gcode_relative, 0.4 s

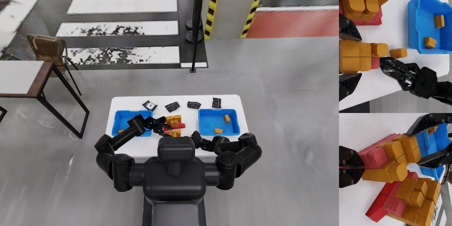R 399 -84 46, 46 69 -56, 83 -56 0, 2. L 421 16 116, -3 -71 -71, -100 4 0, 56. Camera -197 2 1437, 52 2 -86, 0 -100 -2

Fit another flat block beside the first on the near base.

T1 G91 G1 X0.0 Y0.0 Z0.0 A0.0 B0.0 C0.0 S1.7
T2 G91 G1 X0.2 Y-0.4 Z-7.1 A0.0 B0.0 C0.0 S14.7
